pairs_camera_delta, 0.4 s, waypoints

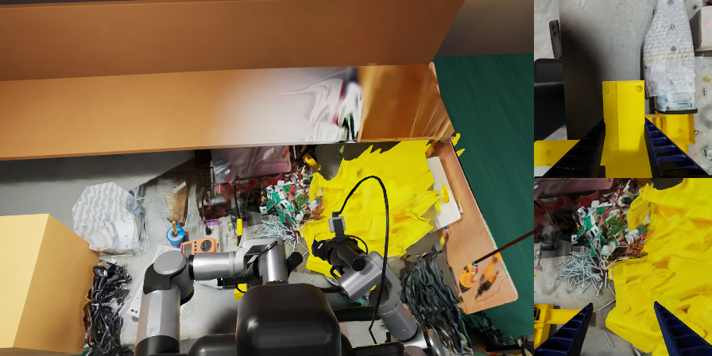R 191 196 1102, -18 -20 96, 98 -12 16, 74. L -59 368 1122, -32 53 79, -11 -85 52, 45. Camera 1241, 0 -49 -87

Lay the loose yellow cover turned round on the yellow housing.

R: rotation rx=+0.0 ry=+0.1 rz=+0.0 grip=-1 | L: position x=+17 y=-17 z=+9 rotation rx=-1.0 ry=-20.6 rz=-38.2 grip=-14
